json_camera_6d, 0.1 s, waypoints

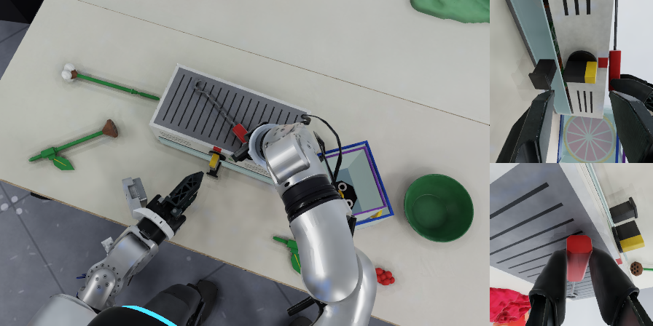R 13 -29 756, -24 -4 97, -78 60 -17, 17. L -81 32 775, 60 -68 42, 21 -37 -90, 43. Camera 827, 0 -26 -96
{"right": {"position": [0.013, -0.029, 0.756], "rotation": [0.579, 0.796, 0.176, -0.778, 0.604, -0.172], "gripper": 0.017}, "left": {"position": [-0.081, 0.032, 0.775], "rotation": [-0.772, -0.630, 0.084, 0.206, -0.372, -0.905], "gripper": 0.043}}

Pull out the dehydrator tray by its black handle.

{"right": {"position": [0.018, -0.028, 0.759], "rotation": [0.566, 0.807, 0.168, -0.789, 0.589, -0.175], "gripper": 0.040}, "left": {"position": [-0.083, 0.038, 0.774], "rotation": [-0.618, -0.761, -0.198, 0.479, -0.165, -0.862], "gripper": 0.043}}
